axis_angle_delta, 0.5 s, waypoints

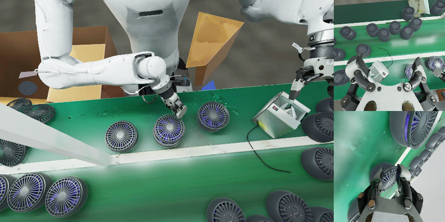R 288 86 85, 44 42 -80, 57 56 61, 34. L 415 423 347, 81 -10 -58, -12 -99 1, 121. Camera 568 -9 724, -42 6 -90, 13 99 0

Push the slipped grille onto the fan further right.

right position: 1.1 -0.7 0.0; rotation: -0.89 0.14 -0.43 0.2; gripper: 3.4
left position: 0.0 0.0 0.0; rotation: 0.91 0.06 -0.40 0.1
